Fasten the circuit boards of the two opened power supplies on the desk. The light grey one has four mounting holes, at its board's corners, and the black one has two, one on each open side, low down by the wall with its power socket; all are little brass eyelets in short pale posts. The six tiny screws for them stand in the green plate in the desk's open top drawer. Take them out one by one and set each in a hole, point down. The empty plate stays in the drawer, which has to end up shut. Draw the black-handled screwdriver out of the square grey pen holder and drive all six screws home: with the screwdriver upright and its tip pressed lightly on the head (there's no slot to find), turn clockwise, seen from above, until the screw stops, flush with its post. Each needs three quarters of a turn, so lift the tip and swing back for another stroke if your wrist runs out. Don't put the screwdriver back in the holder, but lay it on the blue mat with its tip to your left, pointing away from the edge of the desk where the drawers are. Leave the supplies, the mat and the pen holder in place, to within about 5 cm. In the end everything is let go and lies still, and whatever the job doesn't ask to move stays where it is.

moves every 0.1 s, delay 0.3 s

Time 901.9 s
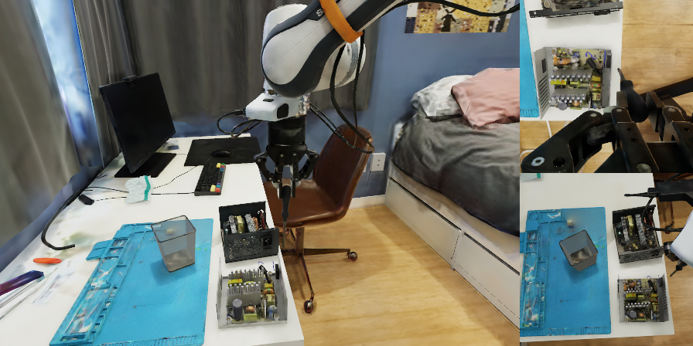C524 R512573388500600500599500511020e590461310

hold
hold
hold
hold
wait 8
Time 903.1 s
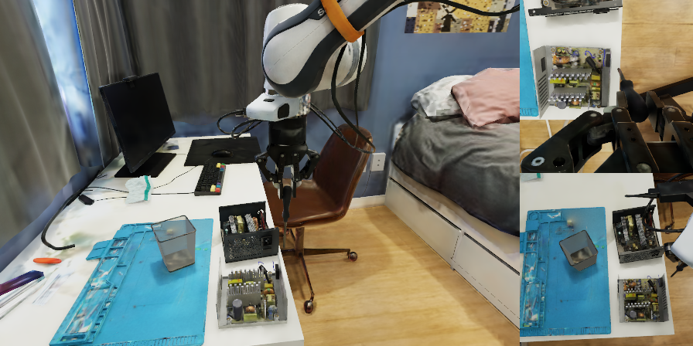C524 R512573387501600500599499511020e590461310

R485504505
R472508509500499501490
R469508511
R472519512500501500490
R479530511500504500490
R485536510500505500490
R488536509500505501490
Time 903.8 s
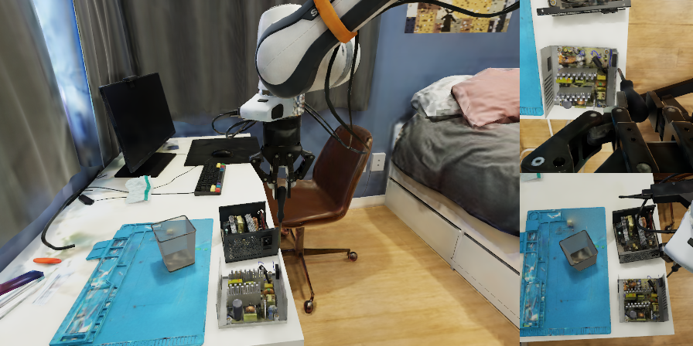C524 R509574387500600500599500512020e588461311

R490532508500505501490
R492527506501504501490
R493522506501504501490
R494516505501503501490
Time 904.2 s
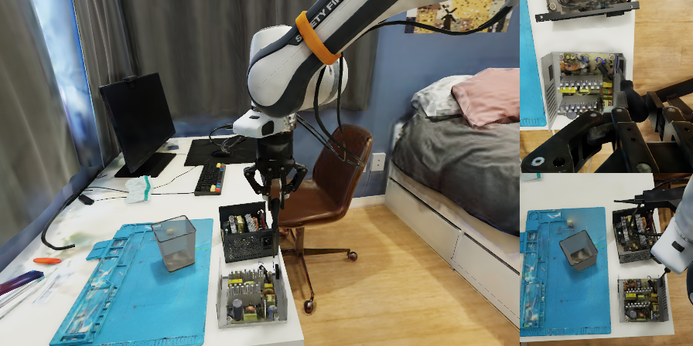C524 R506582388501600499600499508020e584463315

R494514505501503501490
R494514505501504501490
R495515504501505501490
R495513504501504501490
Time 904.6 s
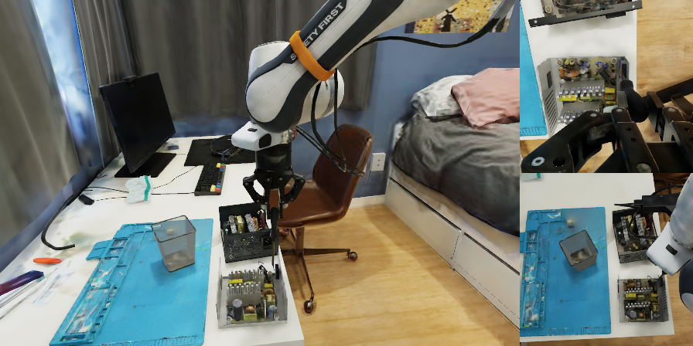C524 R506587389501600499600499505020e581464317

R495513504501505501490
R494512504501506501490
R494510504501504501490
R494509504
